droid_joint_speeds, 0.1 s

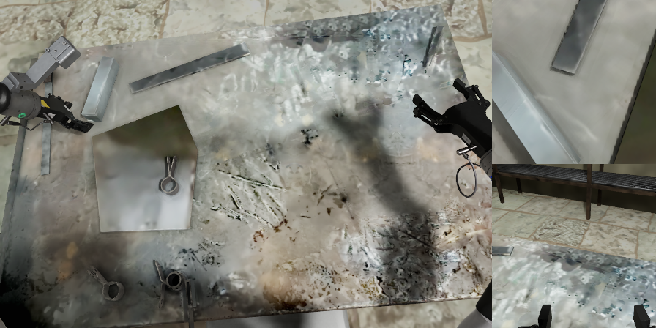R joints -4 11 35 -125 0 47 51, 464 -322 236, 93 27 -26, 28 -96 -1, 70. L joints -67 47 61 -47 -6 30 -67, 598 414 82, 33 -18 -93, -76 -64 -14, 68. Camera 134 -9 820, 37 5 -93, -7 -99 -8

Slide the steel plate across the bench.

[0.00, 0.00, 0.00, 0.00, 0.00, 0.00, 0.00, 0.00, -0.30, 0.27, 0.59, -0.51, 0.49, -0.34, -0.69, 0.04]
